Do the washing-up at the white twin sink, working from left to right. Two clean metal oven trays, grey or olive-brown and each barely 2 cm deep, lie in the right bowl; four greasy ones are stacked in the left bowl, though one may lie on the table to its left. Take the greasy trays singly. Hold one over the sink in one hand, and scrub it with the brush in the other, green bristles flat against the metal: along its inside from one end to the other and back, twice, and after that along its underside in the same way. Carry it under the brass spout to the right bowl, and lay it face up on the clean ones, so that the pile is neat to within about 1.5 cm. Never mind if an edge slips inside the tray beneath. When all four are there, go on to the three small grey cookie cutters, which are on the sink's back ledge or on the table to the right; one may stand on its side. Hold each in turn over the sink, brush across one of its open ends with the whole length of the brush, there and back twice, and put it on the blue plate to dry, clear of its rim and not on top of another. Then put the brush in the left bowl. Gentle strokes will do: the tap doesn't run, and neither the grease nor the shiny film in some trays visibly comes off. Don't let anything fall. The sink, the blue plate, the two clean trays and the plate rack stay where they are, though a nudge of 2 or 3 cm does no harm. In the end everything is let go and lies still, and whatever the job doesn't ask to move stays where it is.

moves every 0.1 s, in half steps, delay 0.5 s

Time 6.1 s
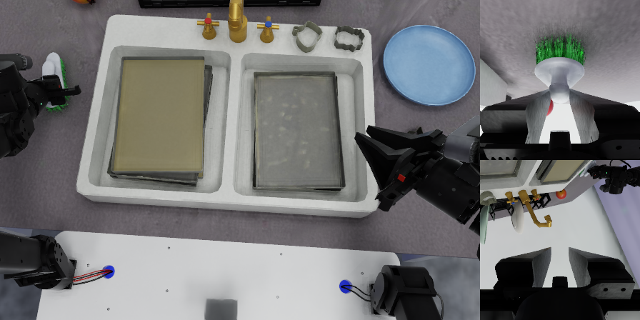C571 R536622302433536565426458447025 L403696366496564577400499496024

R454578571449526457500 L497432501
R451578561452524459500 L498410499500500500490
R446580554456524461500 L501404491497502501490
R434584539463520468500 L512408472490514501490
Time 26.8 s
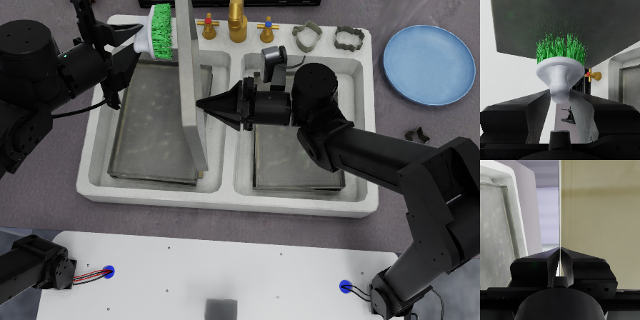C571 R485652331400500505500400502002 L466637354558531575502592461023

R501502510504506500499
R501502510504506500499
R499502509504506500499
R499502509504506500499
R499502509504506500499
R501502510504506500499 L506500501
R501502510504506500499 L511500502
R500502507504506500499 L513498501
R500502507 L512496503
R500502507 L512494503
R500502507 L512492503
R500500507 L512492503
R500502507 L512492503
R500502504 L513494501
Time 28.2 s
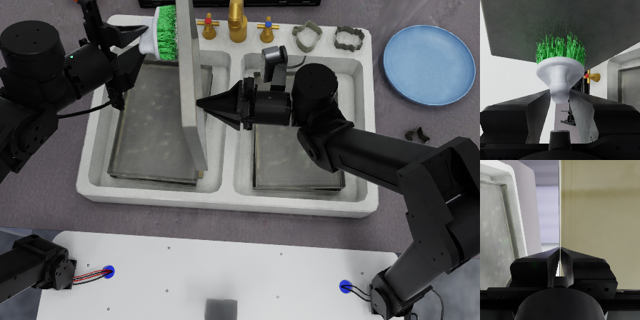C571 R485652332400500506500400501002 L468638354558532575501592460023

L517494499
R497502498 L520494498
R495502497 L500500500500500500490
R494502494 L500500500
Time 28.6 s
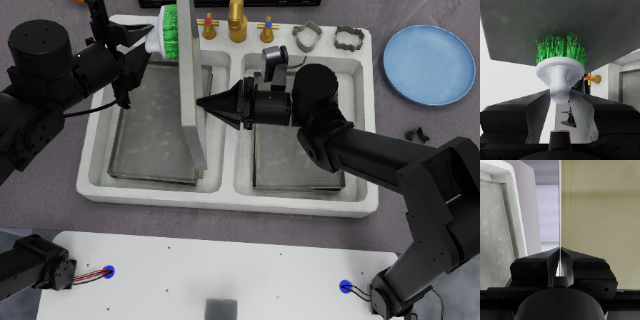C571 R485652332400500508500400501002 L470638355556532576501592461023

R494500491
R496500495 L504498498
R496502495 L504498498
R496502495 L508498460497504498490
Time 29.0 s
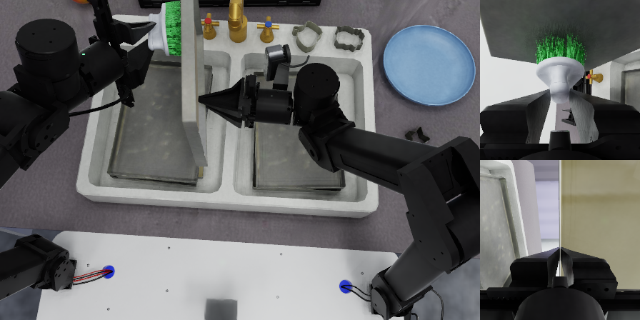C571 R485652334400500510500400501002 L470638356555532577501592461023

R496502495 L513498421493508496490
R497502498 L519500359493508496490
R497502501 L521504320495506497490
R497504501 L518504314
R498502503 L515506326496504500490
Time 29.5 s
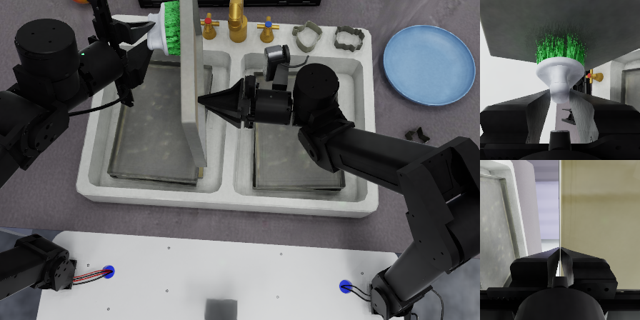C571 R485652333400500509501400500002 L470638355554532578501592461023

R498502503 L515504392497506498490
R499502506 L512502453498506499490
R500502507 L504498554
R501502510 L499496624498506499490
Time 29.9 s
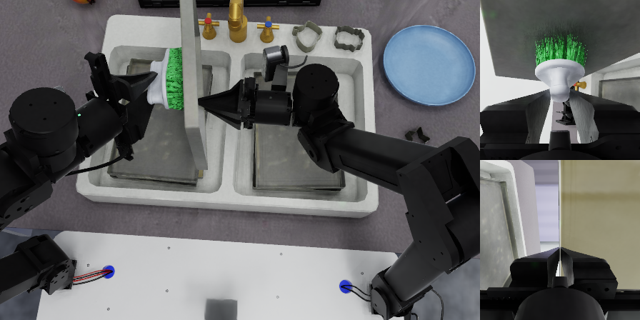C571 R485652332400499507501400499002 L473636324556531577501593462023

R500502507 L497492669501510498490
R500502504 L500488683504514498490
L504488650505512496490
L506488612503510495490
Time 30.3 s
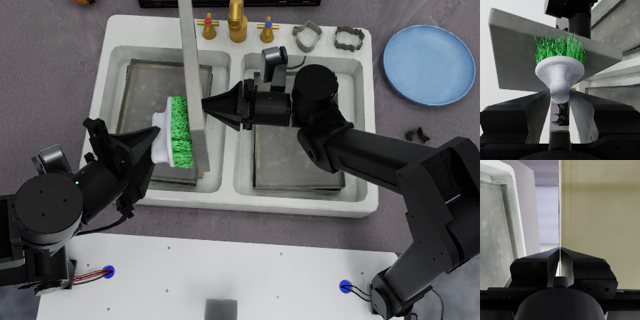C571 R485652332400499507501400499002 L474636315556532576500592462023

R499500494 L510490511500508496490
R497500493 L510494434498506496490
R498500496 L516496352498506496490
L519504312497506498490
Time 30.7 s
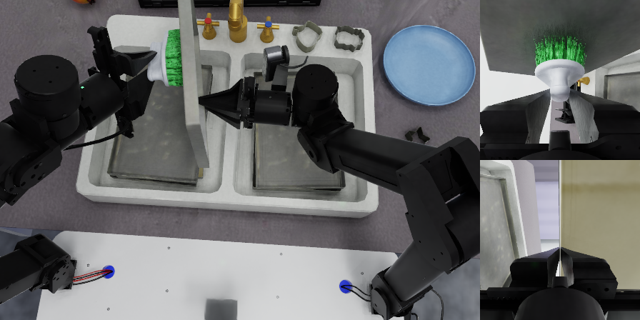C571 R485652333400499510501400500002 L471638350555534576500591459023

L520504306495506497490
R500500504 L517506323495504497490
R500500507 L516504390495506497490
R501502510 L512502453498508496490
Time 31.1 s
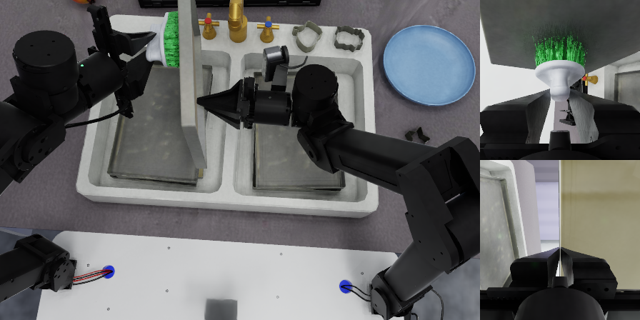C571 R485652332400499508501400499002 L471637344555533577500592461023

R501502510 L504498554499506497490
R503502511 L501496625499506497490
R502500508 L498494675503510499490
R501500506 L499488689503514499490
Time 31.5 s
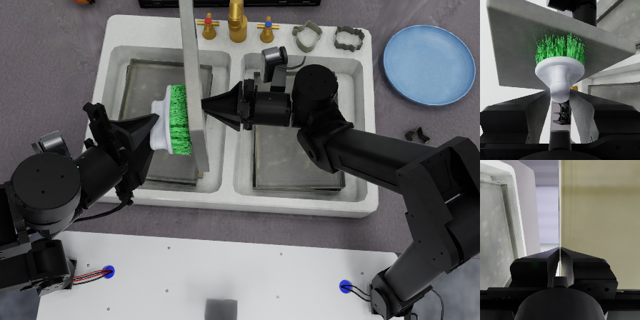C571 R484652331400499506501400499002 L475636312557531576500593462023

L503484645505516496490
L507482596506514494490
R499498497 L489486533503510495490
R499498494 L464492497499506497490
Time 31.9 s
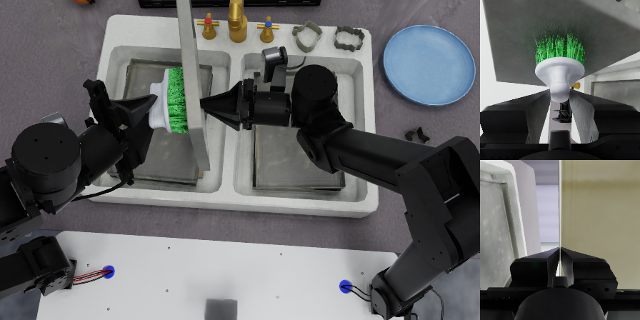C571 R485652332400499508501400499002 L472638334554533577501592460023

R501504503499502494499 L460502485503508511490
R504512517498508487499 L466514491506510525490
R508518521496514479499 L467524492510514537490
R510522522498518473499 L461520490515518544490
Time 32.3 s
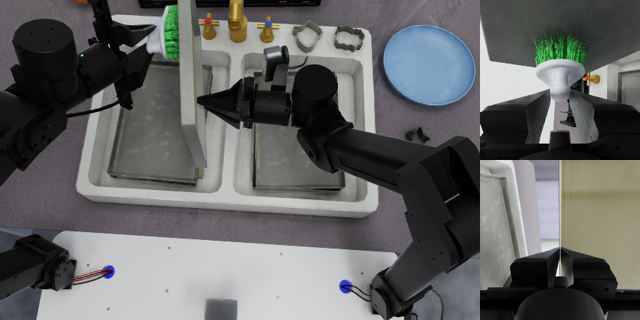C571 R485652333400500509500400500002 L470637356557532575501592460023

R517532518499518464499 L447522486518524555490
R521540515498516457499 L440524482518530563490
R529544511498514445499 L433530475518536567490
R535544505497512437499 L431532472516542569490
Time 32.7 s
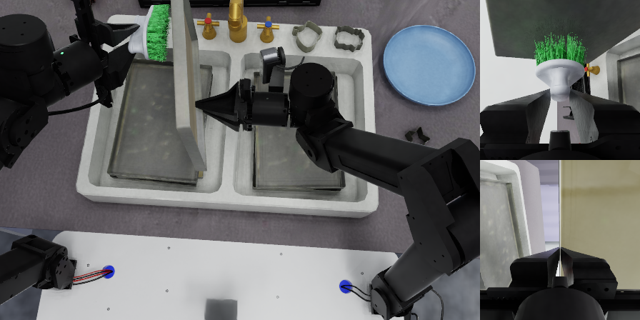C571 R484654333401506510494400502002 L463639354557537574488592463023

R542542500496510430499 L426532471514544569490
R547540500496508427499 L426532471509546569490
R552540499496506422499 L423530472509546569490
R556542497494502421499 L421530472509548569490
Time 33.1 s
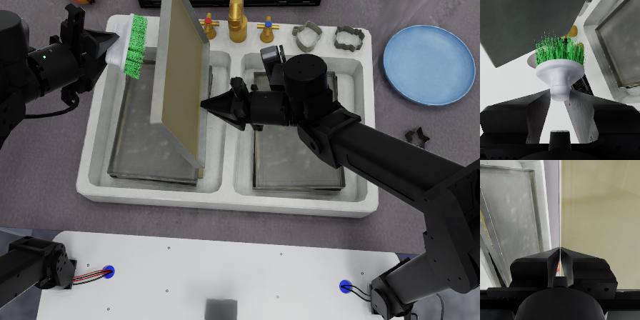C571 R485661335407532518469405505002 L452643352552549570451584478023

R561544493493500423499 L422526473509548566490
R563540489493500428499 L424524475508548564490
R560528490495498439499 L436520475507544554490
R556518490496496446499 L447516475505540545490
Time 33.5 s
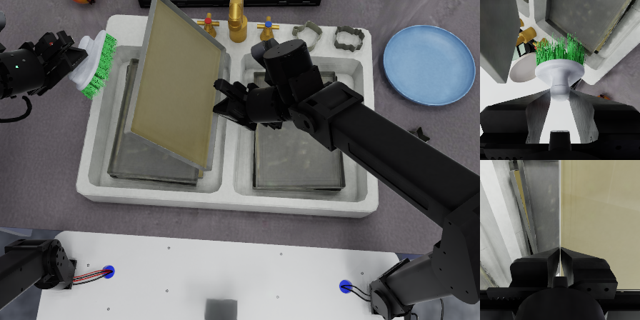C571 R489667336430569521431428508002 L437649348545565561417556501023

R549510493497496456499 L460510478502534534490
R544508494498498461499 L469508481499528528490
R533504497499500476499 L485504486498516515490
R522502499498502487499 L496502491499508506490
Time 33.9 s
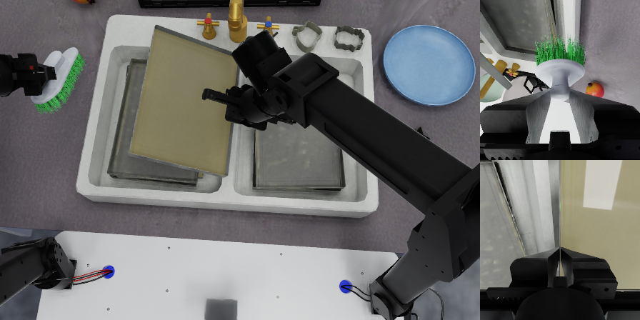C571 R495676334466592517407464508002 L422654344532577555406519528023

R515500502499504494499 L503500495
R512500503 L505500496
R512500503 L505498496
R512500503 L505498496
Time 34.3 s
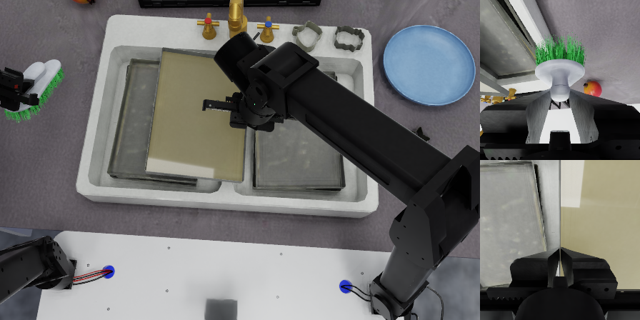C571 R500678332486598515401485504002 L415657341526582551410501544023

R513500501 L505498496
R513502501 L505498496
R513502501 L505498496
R513502501 L505500496
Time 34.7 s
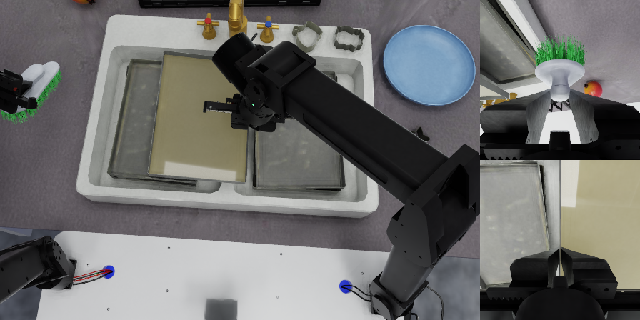C571 R500678332486598514401486504002 L415657341525582551411499545023

R513500501 L505500496
R513502501 L504500498
R512502503
R511500502
R511500502
